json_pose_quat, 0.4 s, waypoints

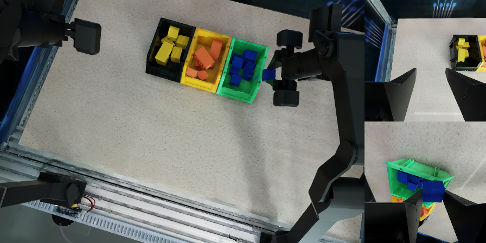R 463 -171 139, 14 30 -94, -96 -20 -21, 28. L 394 323 262, 56 -1 -83, -2 -100 0, 50. Camera 150 0 750, 19 5 -98, 26 -97 0
{"right": {"position": [0.463, -0.171, 0.139], "rotation": [0.166, -0.774, 0.610, 0.039], "gripper": 0.028}, "left": {"position": [0.394, 0.323, 0.262], "rotation": [0.001, 0.956, -0.008, 0.294], "gripper": 0.050}}

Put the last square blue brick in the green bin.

{"right": {"position": [0.467, -0.155, 0.161], "rotation": [0.178, -0.800, 0.573, 0.010], "gripper": 0.021}, "left": {"rotation": [0.000, 0.955, -0.009, 0.295]}}
